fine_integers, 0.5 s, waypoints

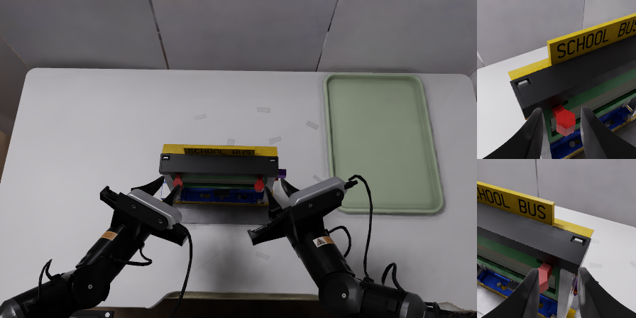R 253 -69 242, 84 38 -39, 42 -91 2, 27. L 252 127 232, 81 -42 -41, -47 -88 -2, 27. Camera 32 2 929, 37 0 -93, 2 -100 1
25263,-6910,24167,-23908,-5442,-15826,2691,25188,12665,23225,23713,-6098,15499,2720

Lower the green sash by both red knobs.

24256,-5883,21880,-24050,-5725,-15173,2726,24448,13216,21615,23939,-5920,15044,2747
